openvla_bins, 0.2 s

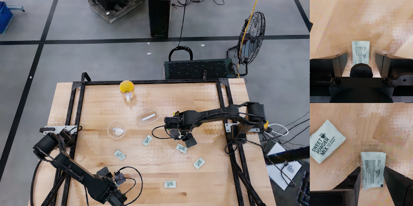R 157 169 984, 2 40 91, -37 -85 38, 31. L -211 421 891, 0 40 91, -55 -77 34, 51. Camera 996, -1 -40 -91

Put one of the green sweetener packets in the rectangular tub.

127 127 125 128 128 128 83 128 128 128 128 128 128 167
